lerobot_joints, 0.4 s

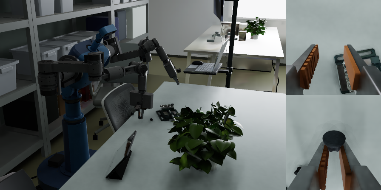R joints 33 111 -43 -92 -92 -21, 388 -60 38, -2 -5 -100, -99 10 2, 11. L joints -51 89 -60 -76 93 -78, 542 198 194, 46 17 -87, 34 -94 -1, 27. Camera 988 -1676 805, -32 88 -34, 94 34 0
{"right_j1.pos": 32.7, "right_j2.pos": 110.6, "right_j3.pos": -43.1, "right_j4.pos": -91.6, "right_j5.pos": -92.4, "right_j6.pos": -20.6, "right_grip.pos": 16, "left_j1.pos": -51.3, "left_j2.pos": 89.1, "left_j3.pos": -60.5, "left_j4.pos": -75.8, "left_j5.pos": 93.1, "left_j6.pos": -77.5, "left_grip.pos": 39}

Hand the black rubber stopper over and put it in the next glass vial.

{"right_j1.pos": 32.7, "right_j2.pos": 110.1, "right_j3.pos": -43.9, "right_j4.pos": -91.5, "right_j5.pos": -92.2, "right_j6.pos": 27.6, "right_grip.pos": 11, "left_j1.pos": -51.3, "left_j2.pos": 89.1, "left_j3.pos": -60.5, "left_j4.pos": -75.8, "left_j5.pos": 93.1, "left_j6.pos": -77.5, "left_grip.pos": 39}
